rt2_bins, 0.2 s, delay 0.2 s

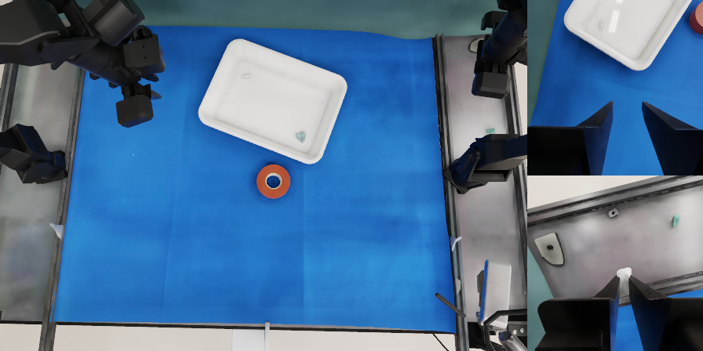R 226 -492 77, -5 -20 -98, -97 24 0, 9. L 139 211 143, 8 -37 -93, -98 -20 -1, 34. Camera -162 10 791, 20 -3 -98, 1 -100 3

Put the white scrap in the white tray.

0 124 149 131 128 126 149 228 128 128 128 128 128 128 156
